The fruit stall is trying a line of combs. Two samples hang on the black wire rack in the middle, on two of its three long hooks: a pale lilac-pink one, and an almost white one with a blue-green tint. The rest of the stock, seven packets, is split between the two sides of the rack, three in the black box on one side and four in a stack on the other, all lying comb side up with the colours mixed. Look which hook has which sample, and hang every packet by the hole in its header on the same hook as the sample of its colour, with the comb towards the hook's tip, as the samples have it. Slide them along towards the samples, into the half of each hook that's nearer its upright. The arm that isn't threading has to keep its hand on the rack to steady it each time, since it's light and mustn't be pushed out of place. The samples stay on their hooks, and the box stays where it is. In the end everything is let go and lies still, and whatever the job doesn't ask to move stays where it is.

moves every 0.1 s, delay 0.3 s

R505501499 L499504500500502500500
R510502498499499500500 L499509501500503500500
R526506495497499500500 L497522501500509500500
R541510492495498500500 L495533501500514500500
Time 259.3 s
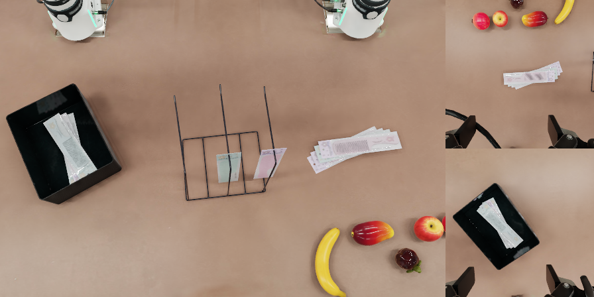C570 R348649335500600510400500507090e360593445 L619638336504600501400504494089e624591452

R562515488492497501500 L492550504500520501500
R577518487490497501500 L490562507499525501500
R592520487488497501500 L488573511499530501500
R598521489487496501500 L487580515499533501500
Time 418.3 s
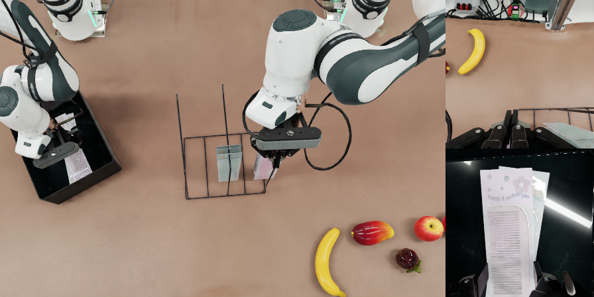C570 R372759343500600500412500452061e366605420 L530693308501590457400499495005e631622400

R526409523492509506490 L501505501
R536406534489512507490 L501505501
R546415543486514507490 L501505501
R551425549485516507490 L501505501
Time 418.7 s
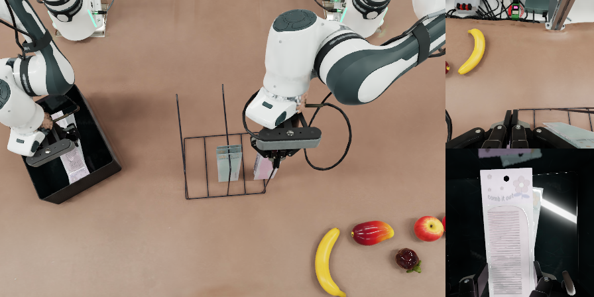C570 R375743341499600497411497454061e366599431 L530693308501590457400499495005e631622400

R554439550483516506490 L501505501
R555448549482516506490 L501505501
R557457547481516505490 L501505501
R559463545481515504490 L501505501
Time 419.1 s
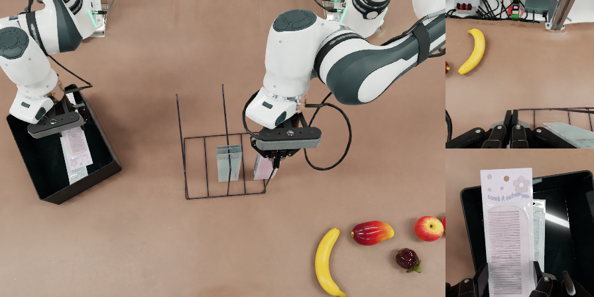C570 R392720349491598483407486467061e366592453 L530693308501590457400499495005e631622400

R561468542480514503490 L501505501
R563471539479513502490 L501505501
R565474537478512501490 L501505501
R566476535478511501490 L501505501
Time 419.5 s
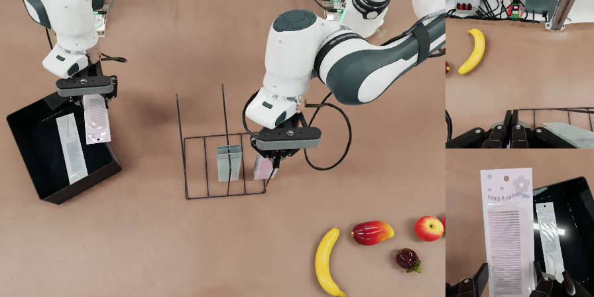C570 R413709360484593468404477483061e368591469 L530693308501590457400499495005e631622400

R570478531477510499490 L501505501
R573479527477509498490 L501505501
R578484523478507496490 L501505501
R581491520480506495490 L501505501
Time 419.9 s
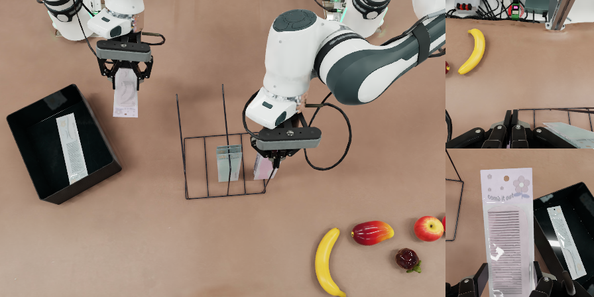C570 R432705371479586454404474495061e371591475 L530693308501590457400499495005e631622400

R586498517481504493490 L501505501
R590503516483502492490 L501505501
R595510514484501490490 L501505501
R598516514485499489490 L501505501
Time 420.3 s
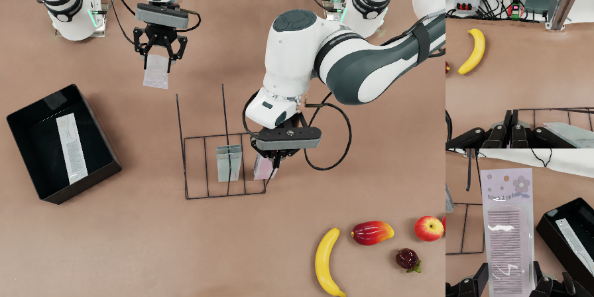C570 R455699381478572434403475505061e377592472 L530693308501590457400499495005e631622400

R601524513485498488490 L501505501
R602531513485496489490 L501505501
R598534508485495490490 L501505501
R593534503485494490490 L501505501
